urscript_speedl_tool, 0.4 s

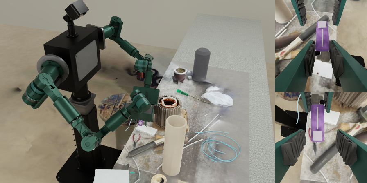R 18 936 1065, 9 91 40, 97 1 -23, 50. L 28 940 1124, -15 76 -63, -97 0 24, 23. Camera 1086, 0 56 83, 100 0 0

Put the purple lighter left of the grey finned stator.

speedl(in_tool([-0.072, 0.008, -0.149, -0.01, 0.00, 0.00]), a=5) # right
rq_move(97) # right
speedl(in_tool([-0.079, 0.029, -0.199, 0.13, 0.04, -0.11]), a=5) # left
rq_move(255) # left
